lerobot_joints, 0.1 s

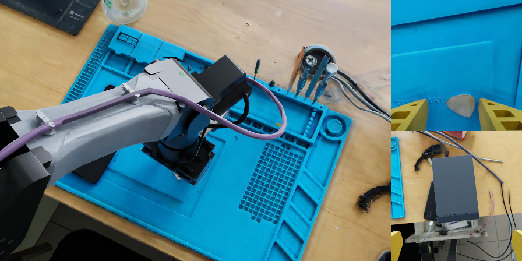R joints -12 77 99 -84 -6 -11, 274 -296 311, 47 1 -88, 0 -100 -1, 93. L joints -19 117 80 -57 -1 -15, 340 145 20, -4 4 -100, -6 -100 -4, 41. Camera 161 -13 783, 29 20 -94, 51 -86 -2
{"right_j1.pos": -11.9, "right_j2.pos": 76.9, "right_j3.pos": 98.7, "right_j4.pos": -84.0, "right_j5.pos": -6.3, "right_j6.pos": -10.6, "right_grip.pos": 100, "left_j1.pos": -18.6, "left_j2.pos": 116.5, "left_j3.pos": 80.0, "left_j4.pos": -56.6, "left_j5.pos": -1.4, "left_j6.pos": -15.5, "left_grip.pos": 44}

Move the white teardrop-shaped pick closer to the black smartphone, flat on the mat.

{"right_j1.pos": -11.9, "right_j2.pos": 76.9, "right_j3.pos": 98.7, "right_j4.pos": -84.0, "right_j5.pos": -6.3, "right_j6.pos": -10.6, "right_grip.pos": 100, "left_j1.pos": -18.0, "left_j2.pos": 113.1, "left_j3.pos": 89.5, "left_j4.pos": -65.7, "left_j5.pos": -0.5, "left_j6.pos": -16.0, "left_grip.pos": 45}
